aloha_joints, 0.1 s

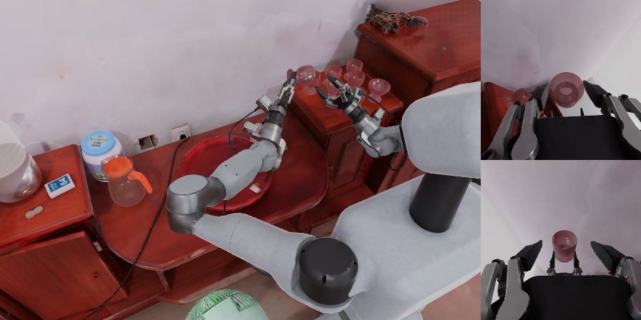R joints -162 -26 93 98 167 23 -62, 605 -203 347, 77 46 45, 51 -2 -86, 92. L joints 165 60 -107 -88 -156 -27 39, 640 -101 367, 61 -69 39, -52 2 85, 66. Camera -151 453 1053, 59 -27 -76, -42 -91 0
[2.886, 1.039, -1.868, -1.534, -2.719, -0.469, 0.687, 0.66, -2.834, -0.453, 1.630, 1.719, 2.907, 0.400, -1.075, 0.92]

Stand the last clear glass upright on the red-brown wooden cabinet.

[2.886, 1.039, -1.868, -1.534, -2.719, -0.469, 0.687, 0.49, -2.847, -0.496, 1.675, 1.711, 2.908, 0.423, -1.035, 0.93]
